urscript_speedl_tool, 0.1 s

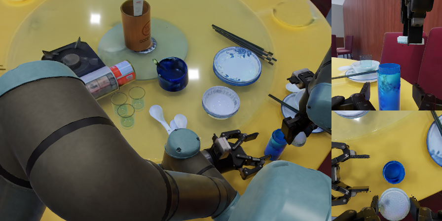R 354 719 459, -1 100 0, 93 1 37, 50. L 283 800 473, 92 12 37, 38 0 -93, 68. Camera 881, 2 80 60, 100 -2 0

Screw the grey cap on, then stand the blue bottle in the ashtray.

speedl(in_tool([0.018, 0.002, 0.014, 0.00, 0.00, 0.00]), a=5) # right
rq_move(227) # right
speedl(in_tool([-0.009, -0.006, 0.070, 0.00, 0.00, 0.00]), a=5) # left
rq_move(58) # left
